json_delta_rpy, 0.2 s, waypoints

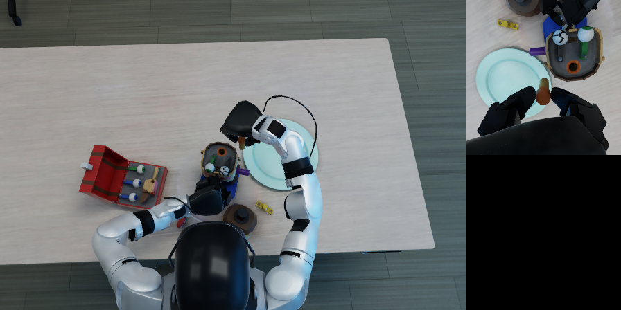R 374 -64 224, -4 -6 -100, 34 94 -7, 18, tips -9 70 129, -9 94 128, -47 40 57. L 292 9 77, 77 -17 -62, -21 -98 0, 23, tips 3 68 122, 2 99 128, 45 46 56. Camera 28 -32 1064, 34 -1 -94, -1 -100 1

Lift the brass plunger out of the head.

{"right": {"position": {"x": 0.7, "y": -27.9, "z": 1.0}, "rotation": {"roll": 1.5, "pitch": -1.3, "yaw": -4.0}, "grip": 0.00, "thumb": {"thumb_x": 0.0, "thumb_y": 0.2, "thumb_z": -0.1}}, "left": {"grip": 0.00, "thumb": {"thumb_x": 0.1, "thumb_y": -0.4, "thumb_z": 0.1}, "index": {"index_x": 0.1, "index_y": 0.5, "index_z": 0.2}}}
